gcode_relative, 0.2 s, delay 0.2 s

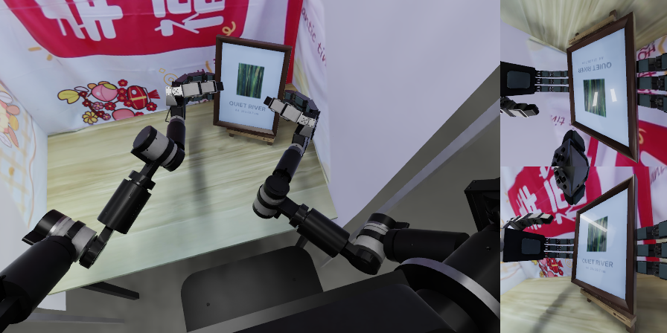R 570 -182 272, 68 74 3, -40 34 85, 114, tips -112 -40 144, -164 -175 125, -137 -195 121, -111 -216 118. L 663 -31 283, -13 -99 -4, 52 -3 -85, 114, tips -111 42 144, -163 175 123, -137 196 120, -110 215 116. Camera 11 40 1060, 43 -12 -90, -26 -97 0

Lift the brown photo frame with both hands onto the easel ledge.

T1 G91 G1 X2.1 Y-0.7 Z-1.8
T2 G91 G1 X1.3 Y-0.5 Z-2.1 A0.2 B0.0 C-0.1 S114.0
